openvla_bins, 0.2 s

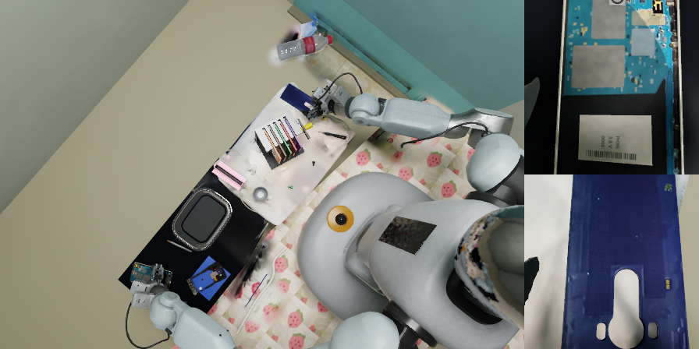R 178 -294 1292, -54 -27 80, 55 -83 9, 92. L -432 396 1226, -48 -4 88, 27 -96 10, 92. Camera 1286, 0 -10 -99

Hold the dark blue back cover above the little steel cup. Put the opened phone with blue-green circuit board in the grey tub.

128 128 132 128 128 128 255 127 129 132 128 128 128 255
